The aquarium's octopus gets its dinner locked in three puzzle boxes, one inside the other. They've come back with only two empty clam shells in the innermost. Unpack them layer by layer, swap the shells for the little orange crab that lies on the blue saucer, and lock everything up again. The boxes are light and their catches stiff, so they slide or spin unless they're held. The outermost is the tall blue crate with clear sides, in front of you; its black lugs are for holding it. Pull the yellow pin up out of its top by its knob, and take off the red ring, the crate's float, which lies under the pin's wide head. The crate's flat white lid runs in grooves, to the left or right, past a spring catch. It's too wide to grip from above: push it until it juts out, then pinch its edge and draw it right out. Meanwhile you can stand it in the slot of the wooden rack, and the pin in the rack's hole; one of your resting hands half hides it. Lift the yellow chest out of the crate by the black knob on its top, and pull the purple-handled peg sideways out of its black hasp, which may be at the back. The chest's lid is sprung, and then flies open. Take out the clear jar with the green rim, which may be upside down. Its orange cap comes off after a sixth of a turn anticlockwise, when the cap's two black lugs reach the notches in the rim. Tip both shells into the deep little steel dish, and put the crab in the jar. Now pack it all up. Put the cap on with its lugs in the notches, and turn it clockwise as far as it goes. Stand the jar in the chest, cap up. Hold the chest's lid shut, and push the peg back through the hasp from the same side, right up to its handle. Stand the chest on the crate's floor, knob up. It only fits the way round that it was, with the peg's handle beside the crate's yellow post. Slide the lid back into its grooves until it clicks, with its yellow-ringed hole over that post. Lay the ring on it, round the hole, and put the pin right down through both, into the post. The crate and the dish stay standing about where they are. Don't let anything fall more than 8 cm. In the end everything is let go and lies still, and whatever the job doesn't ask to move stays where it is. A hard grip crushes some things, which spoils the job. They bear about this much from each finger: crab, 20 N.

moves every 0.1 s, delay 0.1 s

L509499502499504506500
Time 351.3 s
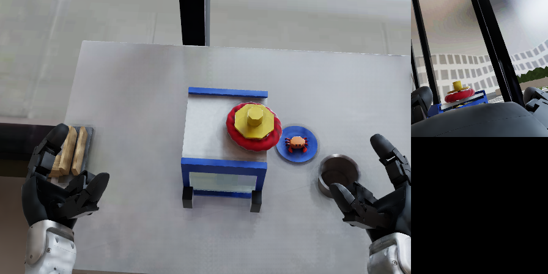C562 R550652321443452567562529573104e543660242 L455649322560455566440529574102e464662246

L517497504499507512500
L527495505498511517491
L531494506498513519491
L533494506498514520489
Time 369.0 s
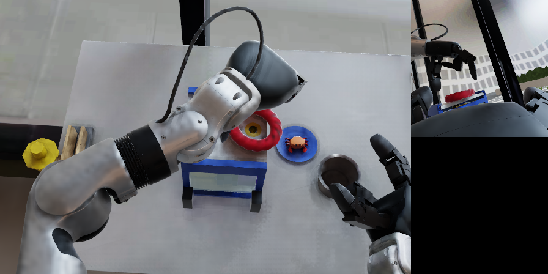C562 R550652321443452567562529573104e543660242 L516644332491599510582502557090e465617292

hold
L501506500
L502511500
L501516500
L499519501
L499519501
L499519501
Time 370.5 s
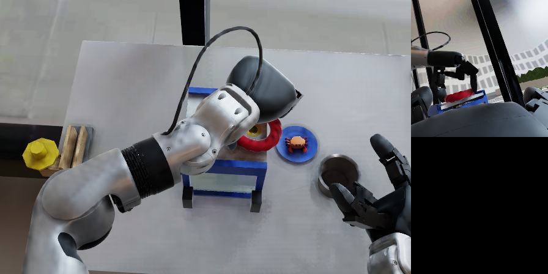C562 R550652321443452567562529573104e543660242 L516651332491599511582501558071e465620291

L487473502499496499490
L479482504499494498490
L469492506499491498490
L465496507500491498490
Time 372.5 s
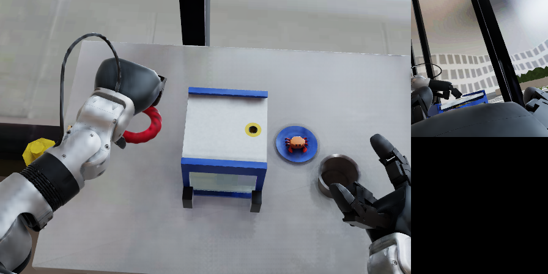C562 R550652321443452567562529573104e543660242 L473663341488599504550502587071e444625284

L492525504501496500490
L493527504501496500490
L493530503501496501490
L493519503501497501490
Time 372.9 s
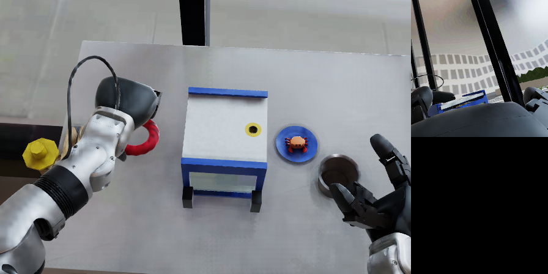C562 R550652321443452567562529573104e543660242 L471674341488599504545502589071e446630283

L494515503
L495515502501498501490
L496516501
L497511501
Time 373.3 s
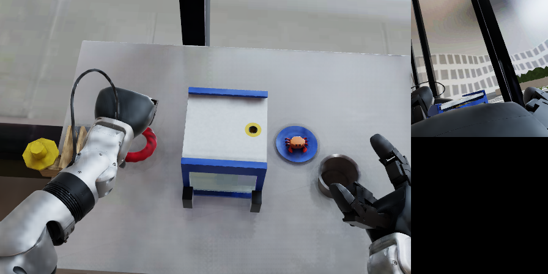C562 R550652321443452567562529573104e543660242 L469680342487599504543502590071e448633283

L497509502
L498508501
L498509500
L499509500
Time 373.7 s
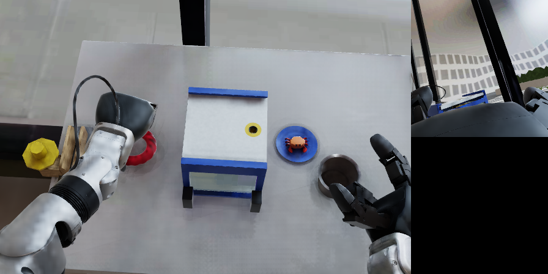C562 R550652321443452567562529573104e543660242 L469684342487599505542501591071e451635283

L499509500
L499508500
L498505500
L499502500
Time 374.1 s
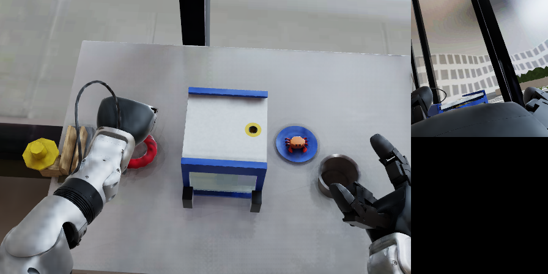C562 R550652321443452567562529573104e543660242 L469686342487599505542501591071e452636283

hold
hold
hold
R498500501500498494492 L499507500
R495500503499496488492 L500512500
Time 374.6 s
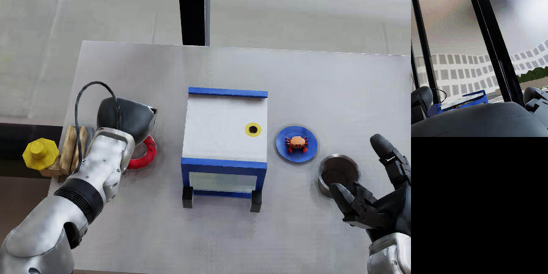C562 R550652321442453567562528574103e544660243 L469687342487599505542501591071e453637283

R493500504499495482488 L499510500500500500532
R491500505499494479491 L497504500500499500532
R490499506499493478488 L498503499499500500522
R491498506500493477491 L500501499499500500514
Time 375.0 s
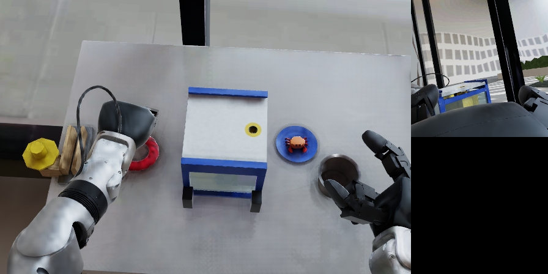C562 R547652323428469562561516578090e548659243 L469689342487599505543501590087e455638284

R491498506500493478487 L499501500500500500510
R491499505499494478490 L500500500500500500507
R491498505499494478487 L499500500500500500506
R492499505499494477491 L499500500500500500505
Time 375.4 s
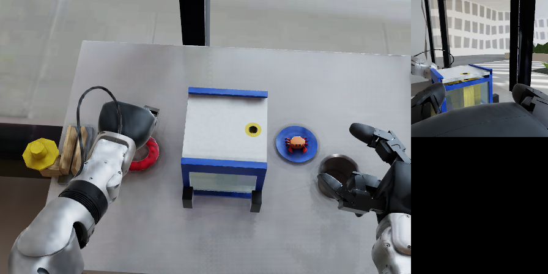C562 R543652324417490555555501583076e553657246 L469689342487599505543501590092e454637283

R492500506499494477487 L500486499499499499505
R493500506499494477491 L501472499499499497500
R493499506499494478487 L506467498498498490500
R494499506499494477491 L514469498497497482500
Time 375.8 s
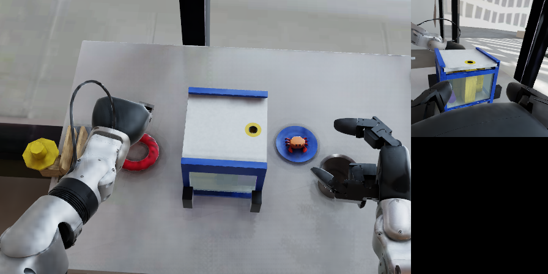C562 R540653326413514547545488588062e558654249 L467683341489599503541502591093e450635283

R494499506499495477487 L514477497495496478496
R494500506499495477491 L512482498495496477500
R495499506500495478487 L511487497495496477500
R496499506500495478491 L511488497495495477500
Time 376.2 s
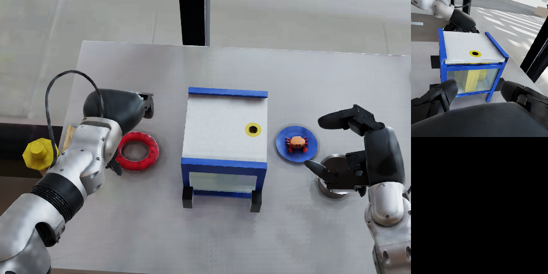C562 R536653327415535539534480592050e562651254 L471678340510599498537498593093e446634282

R495498506500495477487 L511488497495495476500
R495498507499495477491 L510487497495495476500
R496498507499495477488 L509487498495495476500
R497499507500496477491 L509487498495494476500
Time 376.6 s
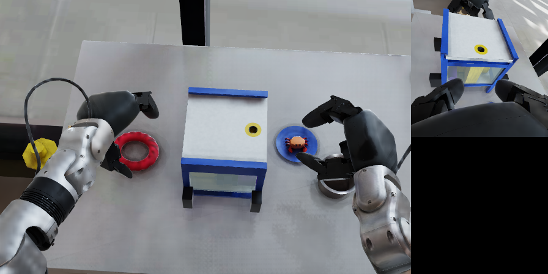C562 R533653329424558531519474595036e566646260 L474675339536593493530496595093e444635280

R497499507500496477487 L509487498495495476494
R497498507500496478491 L510487497495495476494
R498497508500496478487 L510486498495495476493
R498497508501496477491 L510486498495495476500
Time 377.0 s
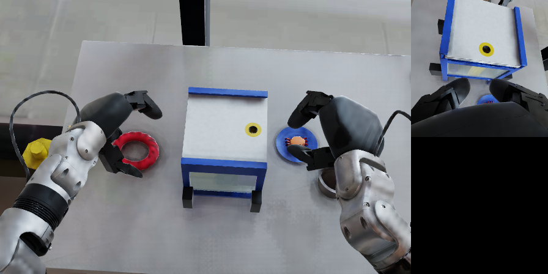C562 R529653330440576523502472596022e567640267 L477672337560579490522496597088e444637278

R499498509501497477490 L510486497496495476495
R500498509501497478493 L509487497496495476500
R501500509501498481489 L510486497496495476500
R501500509501499484492 L511485498496496476500
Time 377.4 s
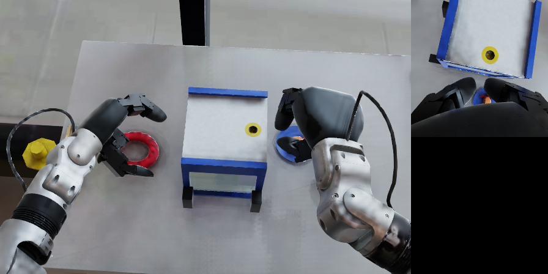C562 R526654332460590518486475596007e565634274 L480670336579560490514498599083e444640276

R500505508502500489500 L509485498496496477500
R499508508503501493500 L509486498496496478500
R501503508504502497500 L505489499497497484500
R504496508504503499500 L506490499498497487494
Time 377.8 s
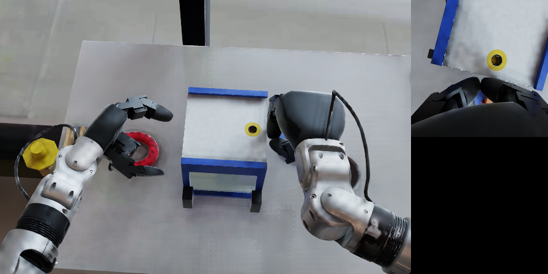C562 R524659332471594515479479595000e563632277 L483667335592539492508501600083e445643274

R505492508504503500500 L507491498498497487494
R504491508504502500500 L509492498499498490500
R504491508504502500500 L510493499500499493500
R504490508504502500500 L509494500501499496500
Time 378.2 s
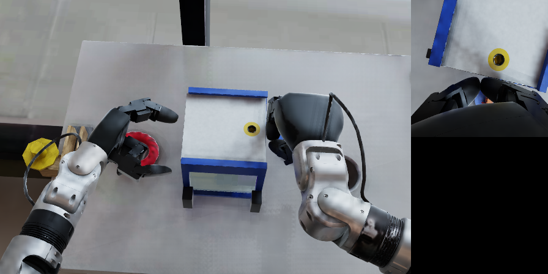C562 R524660332472595515480479596000e563633277 L485665334596528494506503600078e445645273

R503491507504502500500 L509495500501500497500
R502494504503501500500 L508496500
R501497502 L509497499
R501498501 L507496499
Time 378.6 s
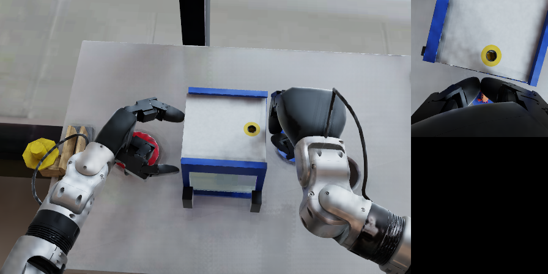C562 R525658334472594518481476595000e563633278 L488665334596526494505502600078e446645273

L505496499
L503497499
L502498500
L503498499
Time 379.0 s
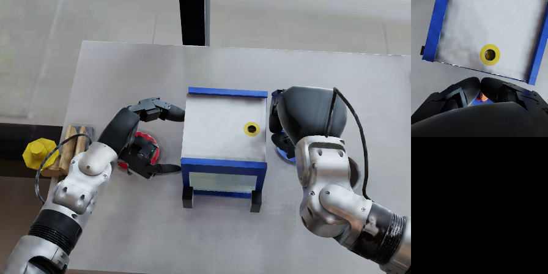C562 R525657334472594519481475595000e563633278 L489664334597526494505502600078e447645273

L502498500
L501498500
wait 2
R495499501
R490498501
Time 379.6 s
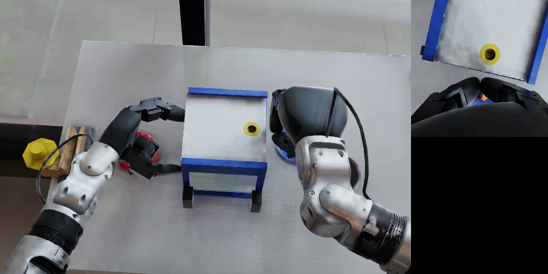C562 R525657334472594519481475595000e562633278 L489664334597525494505502600078e447646273

R488500501
R488503500
R482502499
R478501498
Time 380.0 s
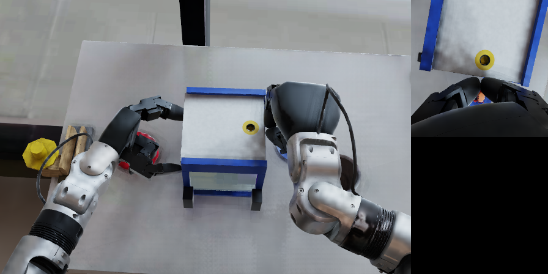C562 R523656335473594521484474595000e560632280 L489664334597525495505501600078e447646273

R476502498
R480503498
R484504499
R488504498
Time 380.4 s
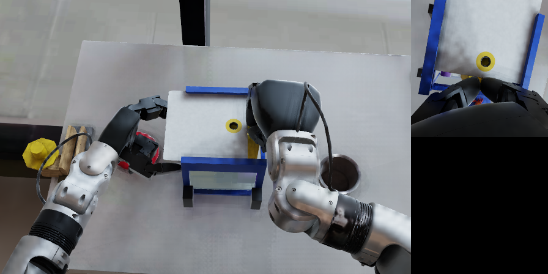C562 R516655335472594521483474595000e555632283 L489664335597525495504501600078e447646273

R489504498
R489503498
R488503498
R487503498
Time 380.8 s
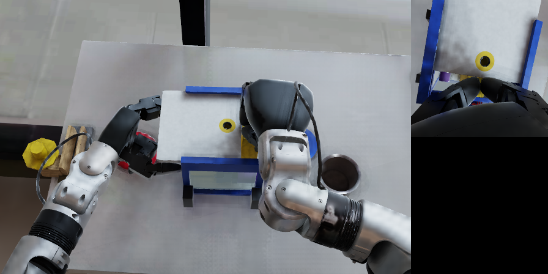C562 R513655335473594521483474595000e553632284 L489664335597525495505501600077e447646273

R487503498
R490503498
R493503498
R494503498
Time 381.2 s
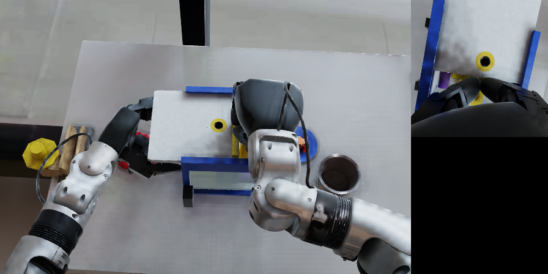C562 R511655335472594521483474595000e551632285 L489664335597525495505501600077e447646273

R495503498
R495503497
R494503497
R496503498
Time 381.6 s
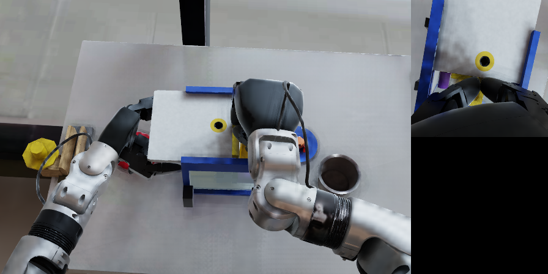C562 R511655336473594521483474595000e551632285 L489664335597525495505501600077e447646273

R497503498
R497503498
R498503498
R498502498
R498502498
R498503498
R498502498
R498502498
R499502499
R499502499
R499502499
R499502499
R499502499
R499502499
R499502499
R499502499
R499502499
R499502499
R496502498493501503500
R494503496487501505500
R493503496484501506500
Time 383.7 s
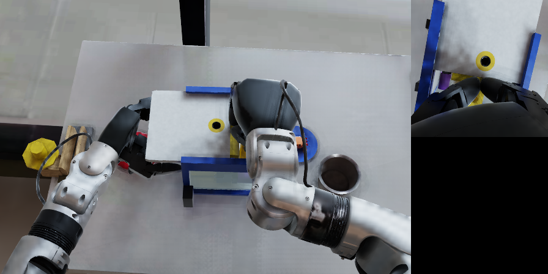C562 R509656335472594517482477596000e550632285 L489664335597525495505501600077e447646273

R497502498485503506500
R501498501492503504500
R502497502497502502500
R505499502 L486500501501499500500
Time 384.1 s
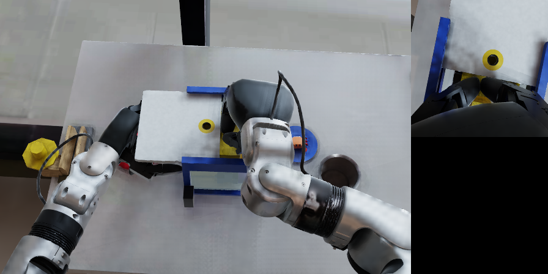C562 R507658333467594502483492598000e548631286 L489664334597525494505502600077e446646273

R508502502 L473501501502498501500
R507504503 L461500500507495503493
R508507503501503500500 L454498501512492506493
R508506503501504500500 L457494498517492508488
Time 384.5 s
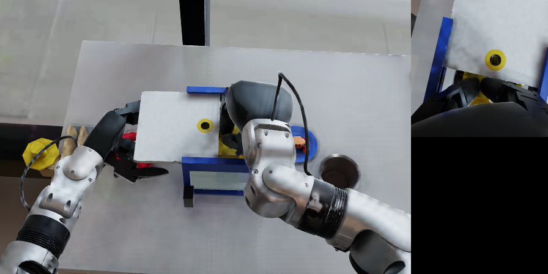C562 R507658333465594501481492598000e549631286 L482665333596527495505498600074e444645271

R508505502500504499500 L462491497520492510491
R512504502499504499500 L468490496522491510489
R517504501499504499500 L473489496522490511493
R516504501499504499500 L480489496523490511492
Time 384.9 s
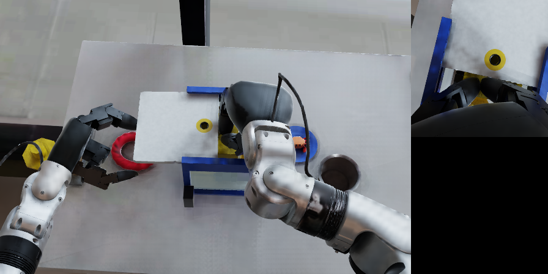C562 R507659333465594502479490597000e549632285 L470664330592537511498475597060e438646264

R514504502499505499500 L484488496523490511494
R509498504501504499500 L488489495523490511494
R509498504501504499500 L488489495522490512500
R509498504501504499500 L489489495522490512495
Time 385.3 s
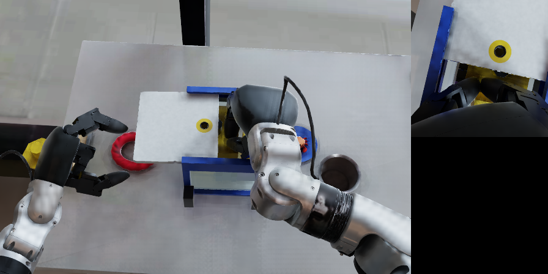C562 R509660333465594500481493598000e550632285 L468662328586543528494454588054e435646259

R509498504501504499500 L489489495522490512500
R506498503501503500500 L489490494522490512494
R504498502 L489491494522490512500
R503498502 L490491493522490512492
